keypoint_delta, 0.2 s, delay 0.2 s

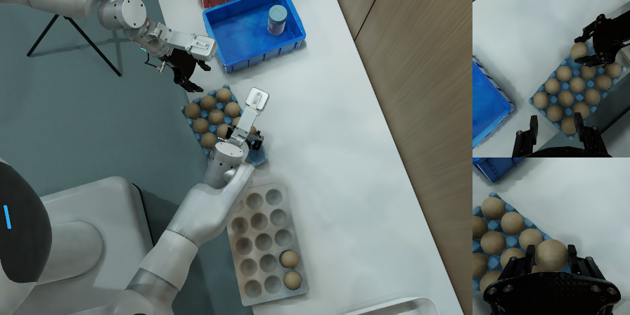R 30 1120 331, 22 82 53, 92 0 -38, 40. L -85 1028 439, 55 82 -16, -30 1 -95, 49. Camera 1230, 0 97 23, 100 0 0

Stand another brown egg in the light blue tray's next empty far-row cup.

R500537501505501497495501501 L500500500499500495502500504
